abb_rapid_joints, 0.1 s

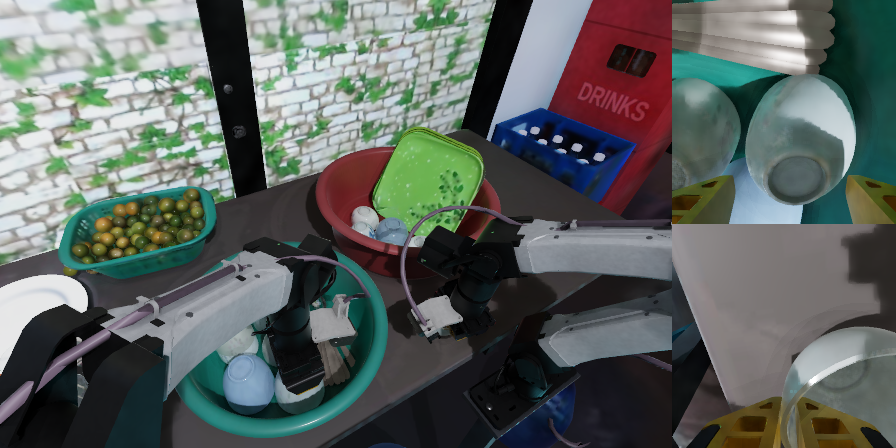R joints 23 59 29 -57 3 -59, 134 -260 44, 7 -1 -100, 99 -13 7, 5. L joints -55 105 78 -63 0 40, 194 38 85, 1 0 -100, -100 7 -1, 56. Camera -87 117 651, 65 -36 -67, -48 -88 0
T_ROB_R: MoveAbsJ [22.8,59.2,29.2,-56.6,2.6,-59.5], vmax, fine, tool0;
T_ROB_R: g_MoveTo 5.0;
T_ROB_L: MoveAbsJ [-54.8,104.8,77.8,-63.0,0.3,39.7], vmax, fine, tool0;
T_ROB_L: g_MoveTo 56.4;

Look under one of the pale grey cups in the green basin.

T_ROB_R: g_MoveTo 0.0;
T_ROB_L: MoveAbsJ [-54.8,104.3,75.0,-61.1,0.2,39.7], vmax, fine, tool0;
T_ROB_L: g_MoveTo 57.5;
